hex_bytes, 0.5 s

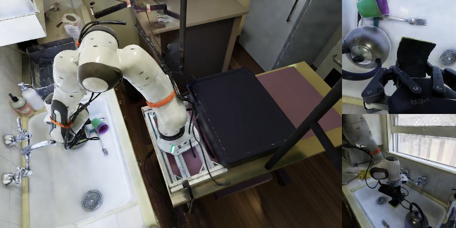R -518 1041 566, -8 100 -2, 58 3 -82, 56. Camera 1079, 0 82 57, 100 0 0

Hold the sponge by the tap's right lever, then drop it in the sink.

89A907AE1800806813CBB
